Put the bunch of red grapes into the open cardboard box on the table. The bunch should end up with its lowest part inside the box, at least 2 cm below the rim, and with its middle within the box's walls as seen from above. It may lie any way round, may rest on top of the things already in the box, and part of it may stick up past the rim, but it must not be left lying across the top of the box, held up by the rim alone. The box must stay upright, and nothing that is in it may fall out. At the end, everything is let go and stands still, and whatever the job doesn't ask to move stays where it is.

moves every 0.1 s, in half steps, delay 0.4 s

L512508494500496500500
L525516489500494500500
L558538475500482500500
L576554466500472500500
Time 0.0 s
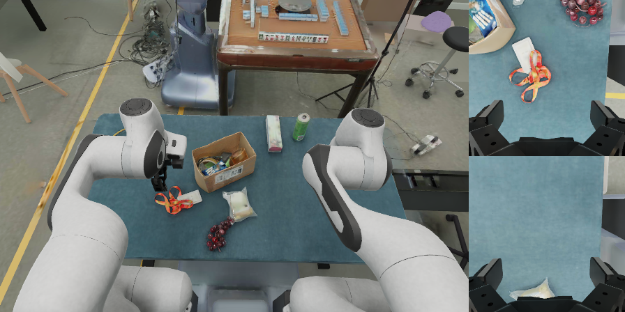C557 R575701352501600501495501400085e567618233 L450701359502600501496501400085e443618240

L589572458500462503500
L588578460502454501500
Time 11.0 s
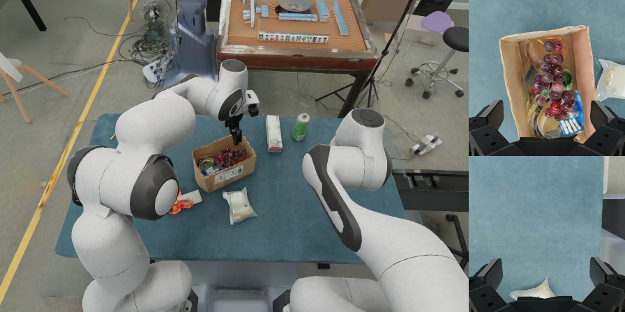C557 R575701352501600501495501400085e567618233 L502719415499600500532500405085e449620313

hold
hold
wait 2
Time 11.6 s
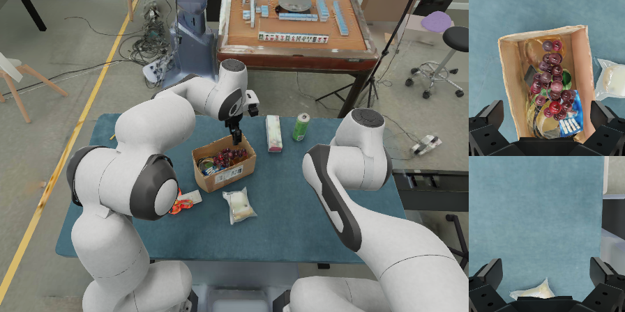C557 R575701352501600501495501400085e567618233 L502719414500600500532500405085e449620313

hold
hold
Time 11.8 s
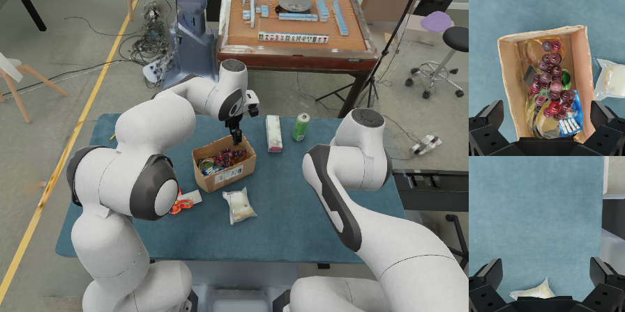C557 R575701352501600501495501400085e567618233 L502719414500600500532500405085e449620313

hold
hold
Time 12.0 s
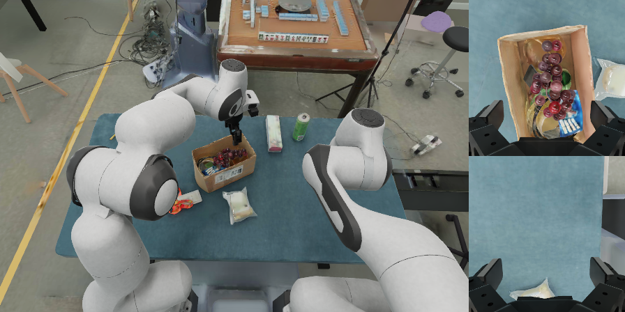C557 R575701352501600501495501400085e567618233 L502719414500600500532500405085e449620313

hold
hold
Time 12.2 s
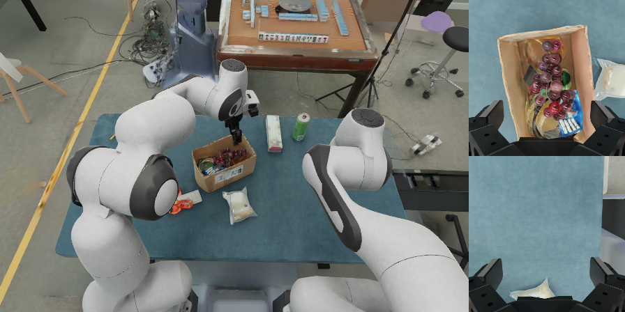C557 R575701352501600501495501400085e567618233 L502719414500600500532500405085e449620313

hold
hold
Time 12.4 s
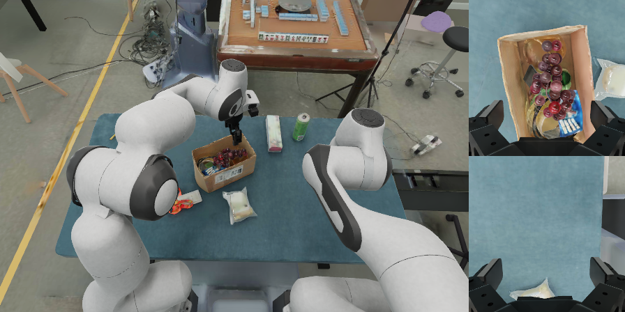C557 R575701352501600501495501400085e567618233 L502719414500600500532500405085e449620313

hold
hold
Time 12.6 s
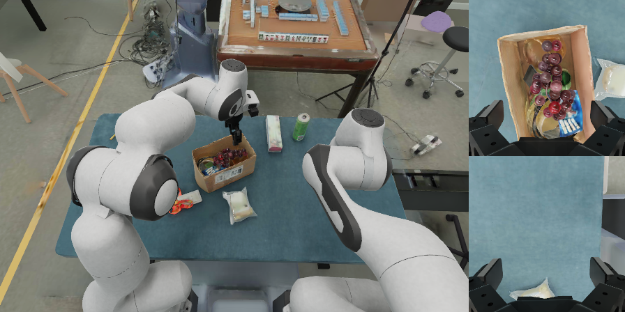C557 R575701352501600501495501400085e567618233 L502719414500600500532500405085e449620313

done
